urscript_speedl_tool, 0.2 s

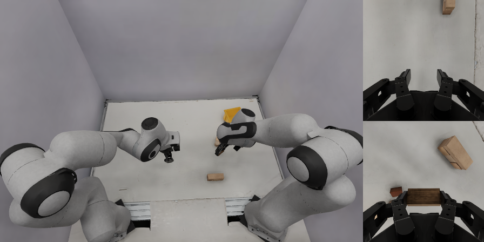R 236 1067 496, -25 96 -15, -69 -29 -66, 56. L -48 998 438, 23 97 1, 5 0 -100, 50. Camera 1168, 1 84 55, 100 -1 0

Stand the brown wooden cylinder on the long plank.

speedl(in_tool([0.040, 0.070, 0.009, -0.02, 0.47, 0.53]), a=5) # right
rq_move(205) # right
speedl(in_tool([0.000, 0.001, 0.002, 0.00, 0.00, 0.00]), a=5) # left
rq_move(105) # left
